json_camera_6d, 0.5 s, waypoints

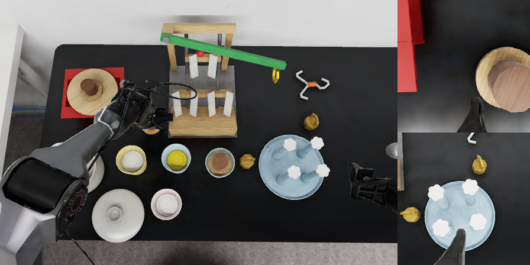R 314 71 533, 6 -29 96, 99 11 -3, 82. L -138 -30 836, 0 12 99, 100 1 0, 58. Camera 859, 0 -28 -96
{"right": {"position": [0.314, 0.071, 0.533], "rotation": [0.095, -0.951, -0.294, 0.994, 0.107, -0.025], "gripper": 0.082}, "left": {"position": [-0.138, -0.030, 0.836], "rotation": [0.010, -0.992, 0.122, 1.000, 0.011, 0.002], "gripper": 0.058}}

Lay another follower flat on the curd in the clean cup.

{"right": {"position": [0.314, 0.071, 0.533], "rotation": [0.095, -0.951, -0.295, 0.994, 0.107, -0.026], "gripper": 0.083}, "left": {"position": [-0.137, -0.032, 0.858], "rotation": [0.009, -0.994, 0.111, 1.000, 0.009, 0.004], "gripper": 0.059}}
